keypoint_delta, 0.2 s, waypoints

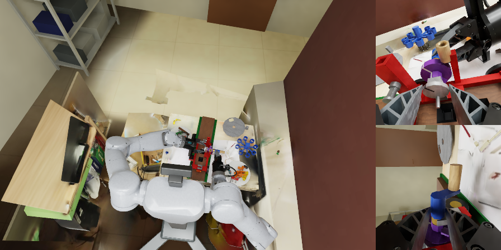R 203 1277 503, -1 22 98, -3 98 -22, 19. L 126 1275 526, 88 48 -3, -19 28 -94, 37. Camera 1355, 2 88 48, 100 -2 0

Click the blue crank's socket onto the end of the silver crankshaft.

R498499500498488502498511497 L500500500499503491503496513
